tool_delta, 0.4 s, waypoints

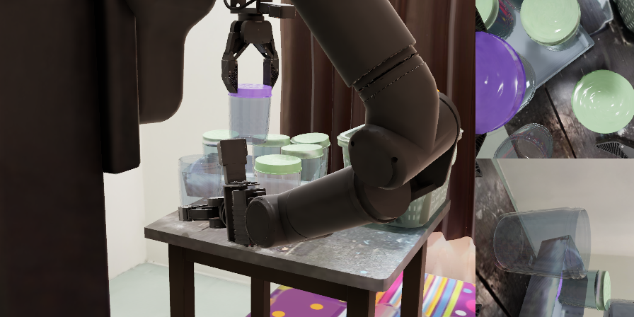R -46 368 1142, -30 26 92, 95 0 31, 108. L 28 163 1317, 0 100 -1, -81 -1 -58, 89. Camera 405, 0 23 97, 100 0 0

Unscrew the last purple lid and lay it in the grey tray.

R500500500500500500499 L571600491501498558481
